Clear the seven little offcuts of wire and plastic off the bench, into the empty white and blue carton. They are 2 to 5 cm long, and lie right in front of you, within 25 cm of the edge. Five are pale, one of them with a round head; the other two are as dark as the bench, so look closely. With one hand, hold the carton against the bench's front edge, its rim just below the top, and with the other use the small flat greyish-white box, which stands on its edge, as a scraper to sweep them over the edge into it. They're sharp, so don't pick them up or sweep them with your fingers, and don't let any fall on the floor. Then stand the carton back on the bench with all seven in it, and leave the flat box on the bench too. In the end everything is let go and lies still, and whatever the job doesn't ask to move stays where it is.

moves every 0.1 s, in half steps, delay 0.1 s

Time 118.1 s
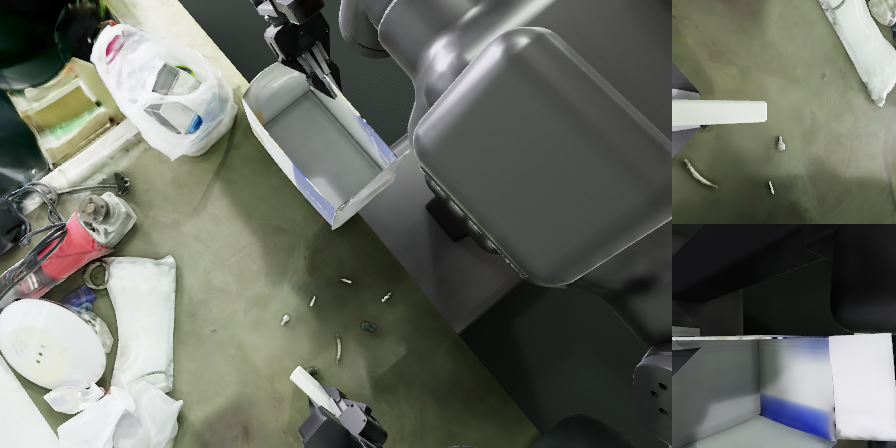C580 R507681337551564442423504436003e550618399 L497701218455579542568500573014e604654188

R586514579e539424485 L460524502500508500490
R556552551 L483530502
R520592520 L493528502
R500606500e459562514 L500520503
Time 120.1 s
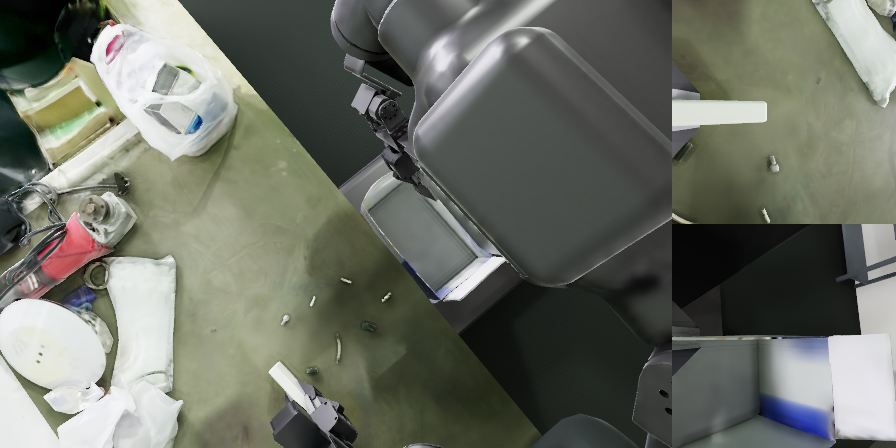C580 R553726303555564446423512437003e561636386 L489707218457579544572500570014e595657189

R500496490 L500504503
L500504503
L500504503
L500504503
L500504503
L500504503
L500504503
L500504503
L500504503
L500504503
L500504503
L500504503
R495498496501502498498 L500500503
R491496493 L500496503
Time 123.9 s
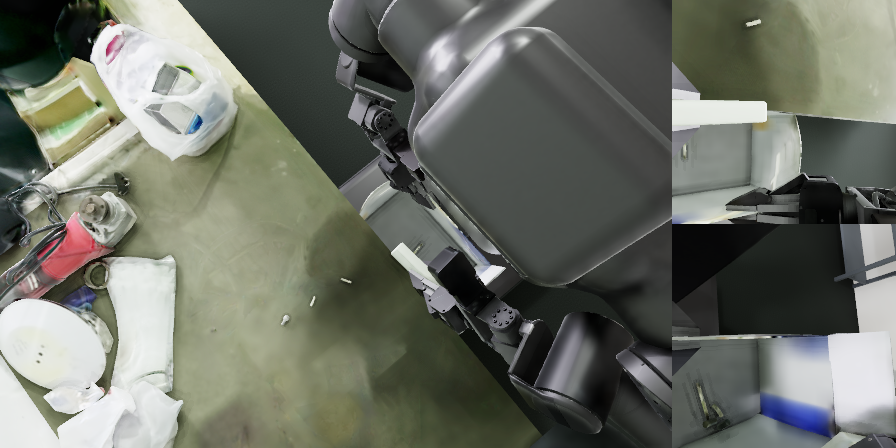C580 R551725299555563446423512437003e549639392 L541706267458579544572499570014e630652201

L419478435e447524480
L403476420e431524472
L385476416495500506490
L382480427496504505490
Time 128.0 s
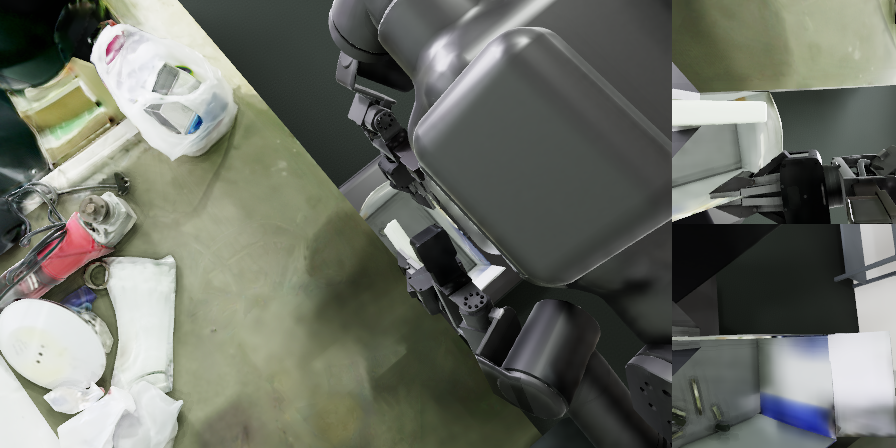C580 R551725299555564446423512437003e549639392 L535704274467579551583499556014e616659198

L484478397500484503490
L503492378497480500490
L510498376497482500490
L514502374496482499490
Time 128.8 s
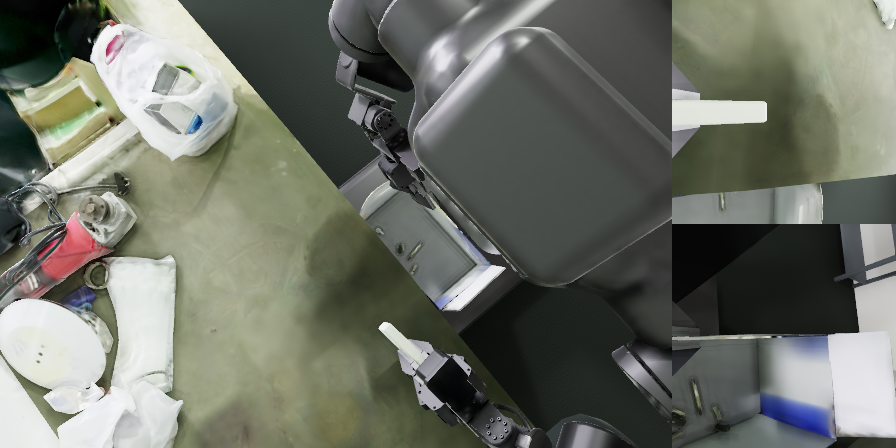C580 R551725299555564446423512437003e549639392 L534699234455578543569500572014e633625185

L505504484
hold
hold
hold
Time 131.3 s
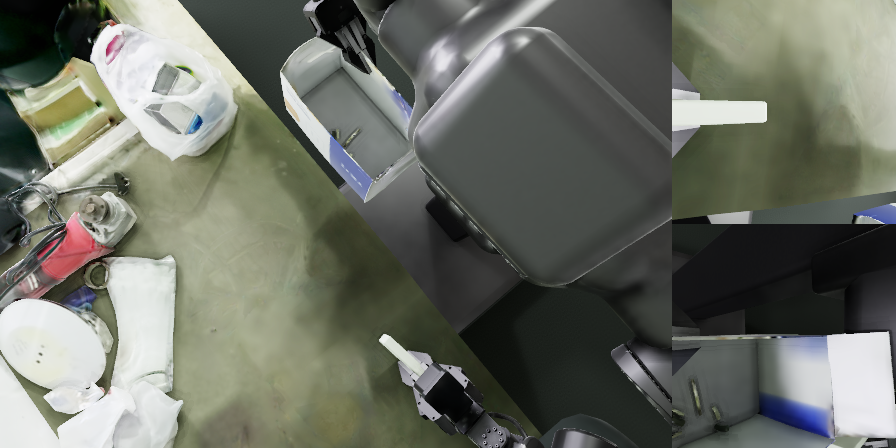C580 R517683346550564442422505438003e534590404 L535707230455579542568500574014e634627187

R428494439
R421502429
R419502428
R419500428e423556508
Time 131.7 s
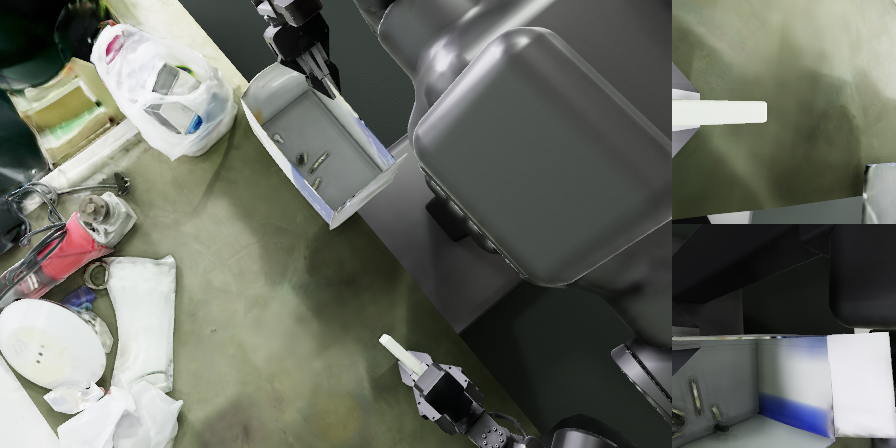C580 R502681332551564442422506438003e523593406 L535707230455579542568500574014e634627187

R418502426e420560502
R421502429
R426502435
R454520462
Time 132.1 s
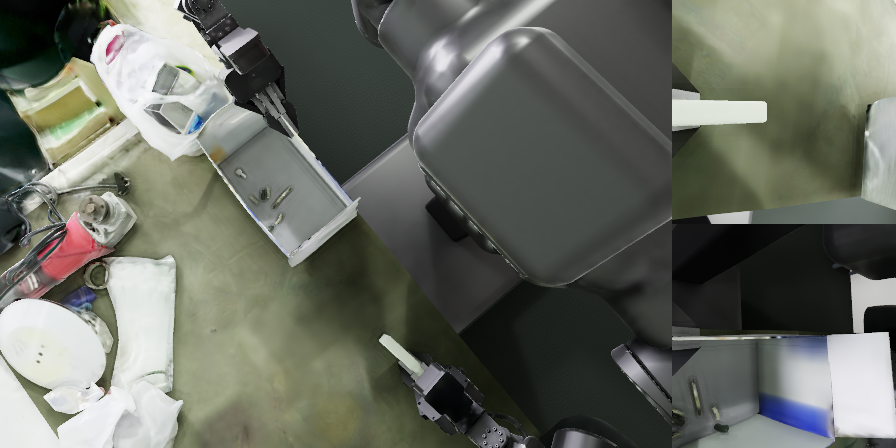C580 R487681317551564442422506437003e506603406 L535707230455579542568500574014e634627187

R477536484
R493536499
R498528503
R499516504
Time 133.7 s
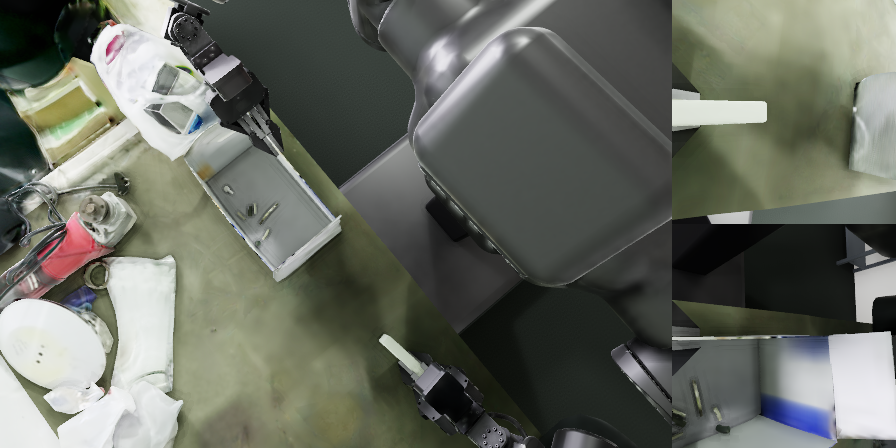C580 R482688314551564443423505437007e496606403 L535707230455579542568500574017e634627187

R500500500500500500529 L499496502500500500530
R500500500500500500510 L499494504500502503511
R495480506 L496474505
R490460510 L499458502
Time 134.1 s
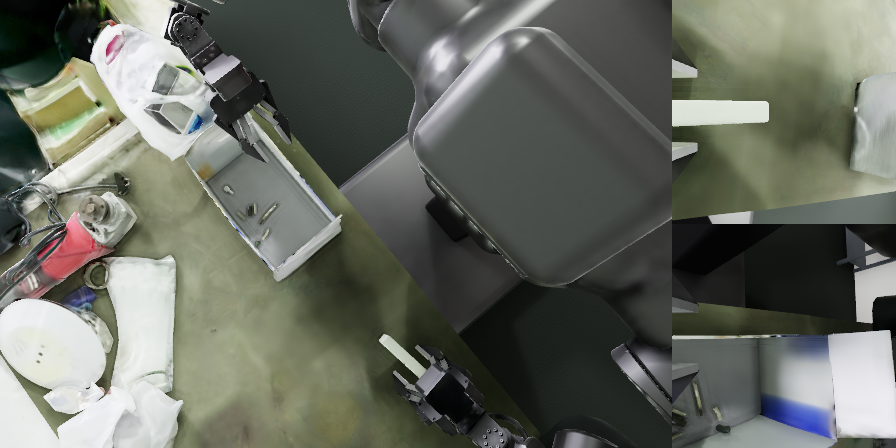C580 R482687314551564443423505437039e497606404 L535707230455579542568500573050e633624186

R486442512 L497440500
R483432515 L499432502
R483438515 L499436502
R486446512 L500446500
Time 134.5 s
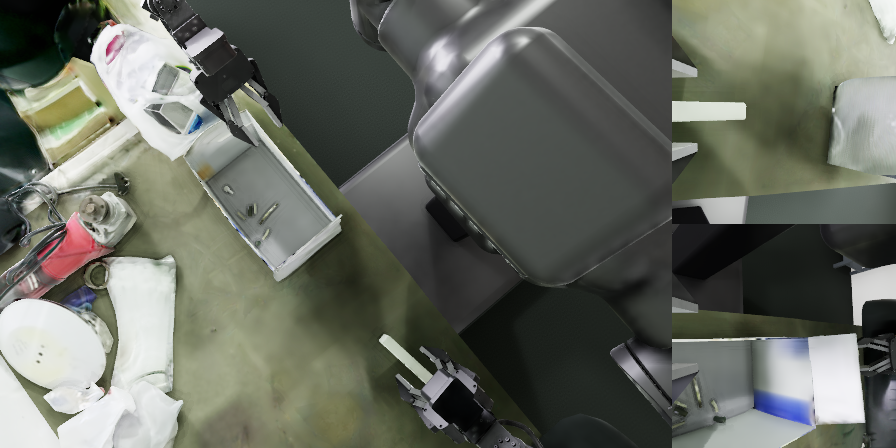C580 R479675317551564443423506437039e503604405 L535695230455578542567499574050e629609180

R494470505 L500470500
R497492500 L500490500
hold
L500498503
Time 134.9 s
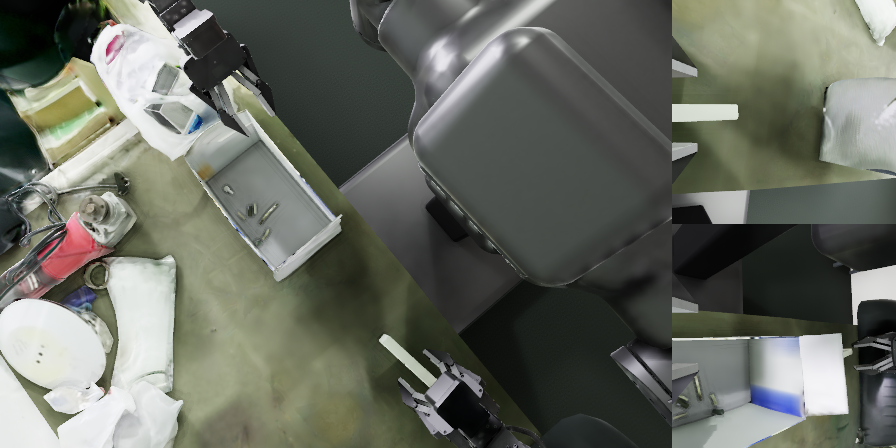C580 R477670318551565443423505437039e506603406 L535690229455579542568500573050e626599178

L499498504
L499498502
hold
hold
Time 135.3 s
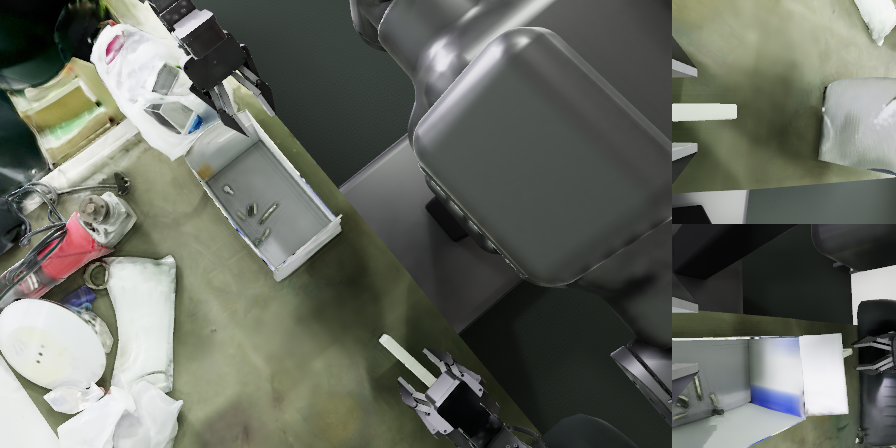C580 R477670318551565443423505437039e506603406 L535690230455579542568500573050e626599178

hold
hold
hold
hold
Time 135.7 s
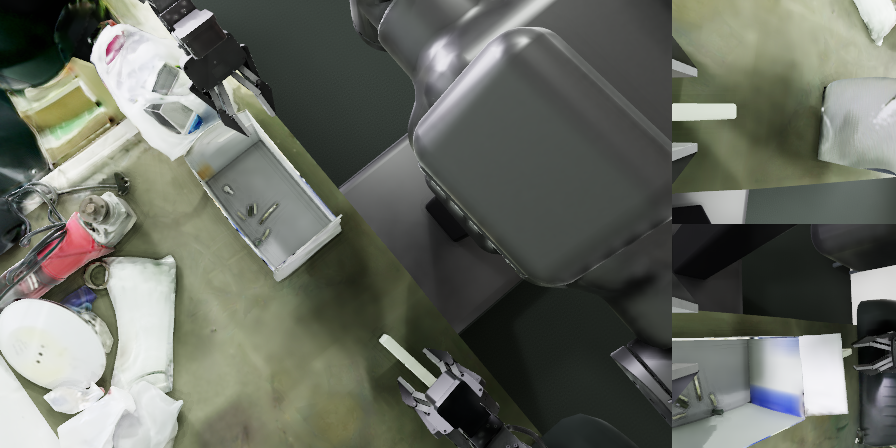C580 R477670318551564443423505437039e506603406 L535690230455579542568500573050e626599178

hold
hold
hold
hold
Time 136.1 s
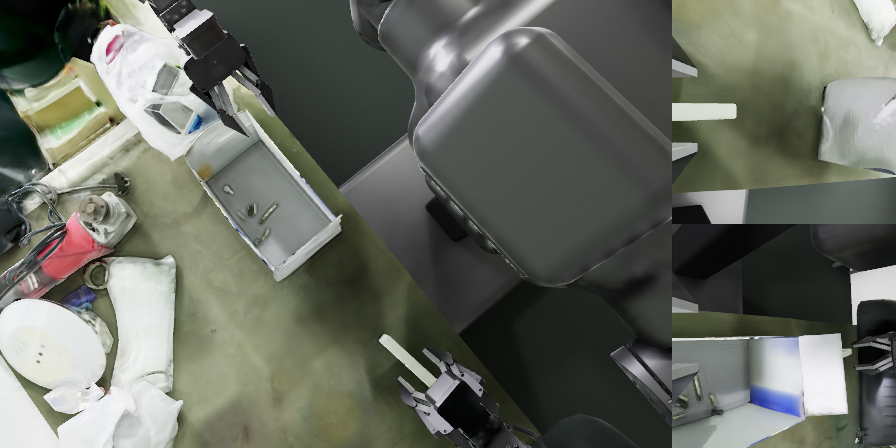C580 R477670318551564443423505437039e506603406 L535690230455579542568500573050e626599178

hold
hold
hold
hold
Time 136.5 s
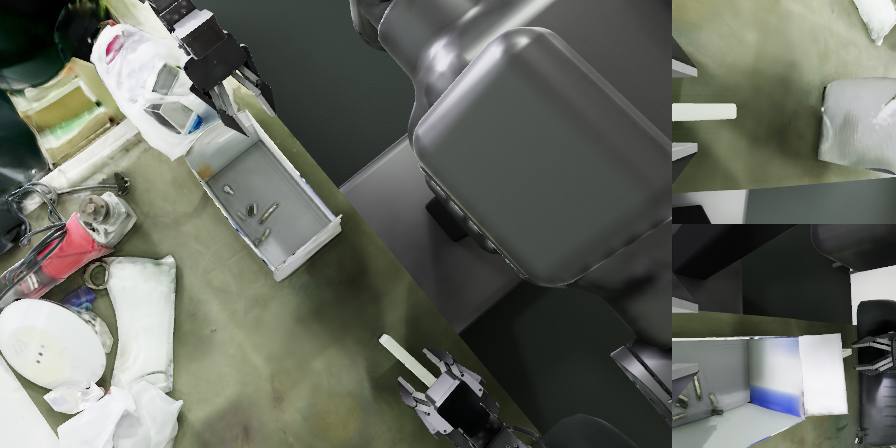C580 R477670318551564443423505437039e506603406 L535690230455579542568500573050e626599178

done
